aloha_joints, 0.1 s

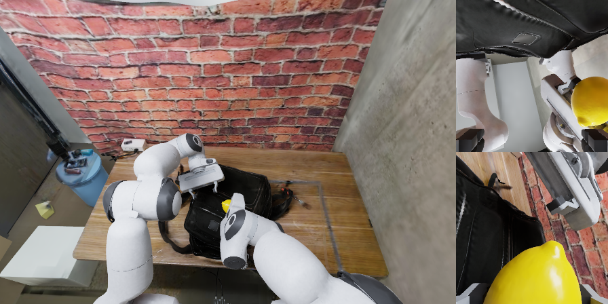R joints -2 -18 38 -156 -123 154 124, 386 -13 264, 88 5 -47, 46 -26 85, 60. L joints 1 37 -8 -89 -26 54 32, 443 102 274, -94 -29 -20, 24 -94 23, 78. Camera -47 -3 1146, 64 1 -77, 3 -100 1
[0.013, 0.648, -0.136, -1.559, -0.462, 0.936, 0.564, 1.00, -0.027, -0.322, 0.670, -2.717, -2.149, 2.685, 2.160, 0.76]

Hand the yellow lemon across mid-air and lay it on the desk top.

[0.034, 0.573, -0.087, -1.618, -0.419, 1.005, 0.542, 1.00, -0.104, -0.419, 0.618, -2.767, -1.910, 2.846, 1.923, 0.71]
